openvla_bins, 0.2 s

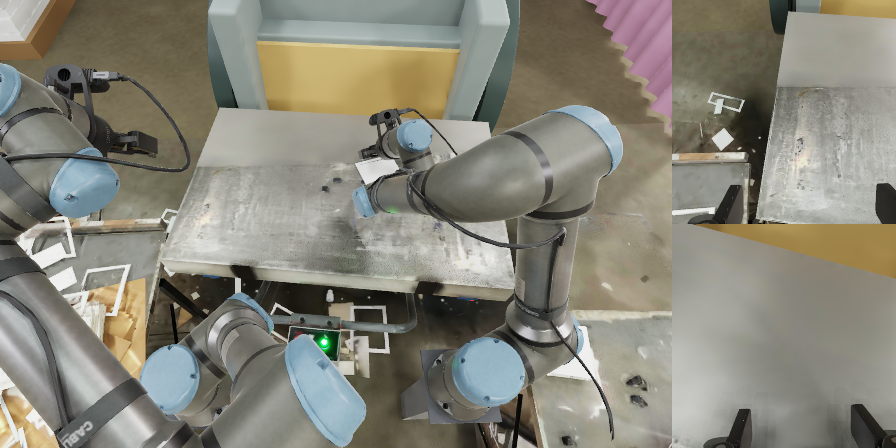R 122 -226 1163, -20 -9 98, 94 -29 17, 70. L -389 -134 710, 0 2 100, 100 -3 0, 88. Camera 972, -2 -50 -87

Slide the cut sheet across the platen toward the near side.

128 128 129 128 128 128 179 128 128 128 128 128 128 255
